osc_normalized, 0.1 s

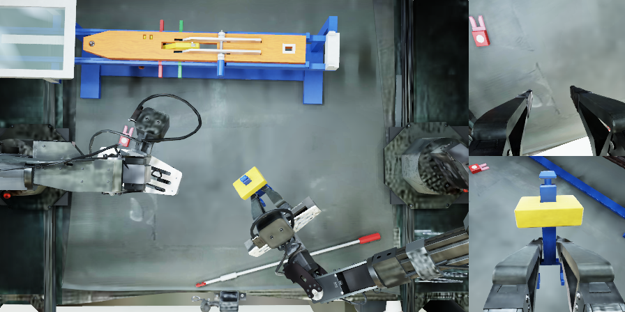R -47 -61 147, 72 45 -52, 60 -79 14, 13. L -13 156 135, 1 -3 -100, -31 -95 2, 42. Camera 10 -13 839, 2 0 -100, 0 -100 0

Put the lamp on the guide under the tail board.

[0.060, -0.022, -0.007, 0.026, -0.035, -0.083, 1.00, 0.031, 0.072, -0.040, -0.011, -0.090, 0.016, -0.38]
